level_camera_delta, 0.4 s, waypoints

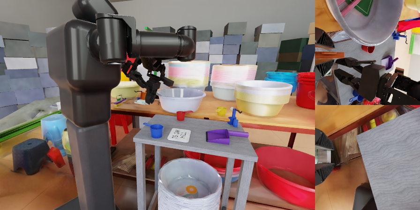R -51 262 981, -21 97 15, -57 0 -82, 24. L -89 177 1086, 60 55 -58, -56 -22 -80, 20. Camera 360, 0 28 96, 100 0 0

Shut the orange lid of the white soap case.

R500500500500500500476 L501503502498500500499
